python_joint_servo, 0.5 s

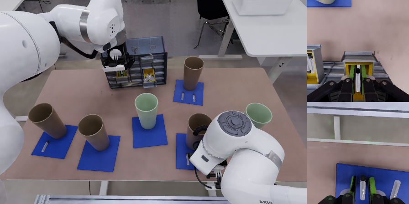R joints 48 -26 0 -170 -6 147 -128, 229 -171 17, 7 0 -100, -3 100 0, 23. L joints -61 16 42 -100 -12 112 159, 570 152 162, 0 0 -100, -11 99 0, 8. Camera -2 1 717, 60 2 -80, 0 -100 -2
right.servo_j([0.846, -0.448, -0.004, -2.958, -0.097, 2.560, -2.227])
right.gripper.move(0.023)
left.servo_j([-1.070, 0.287, 0.734, -1.745, -0.201, 1.953, 2.772])
left.gripper.move(0.008)

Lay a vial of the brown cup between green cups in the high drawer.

right.servo_j([0.853, -0.464, -0.008, -2.947, -0.089, 2.528, -2.230])
right.gripper.move(0.000)
left.servo_j([-1.013, 0.267, 0.669, -1.740, -0.173, 1.948, 2.757])
left.gripper.move(0.023)
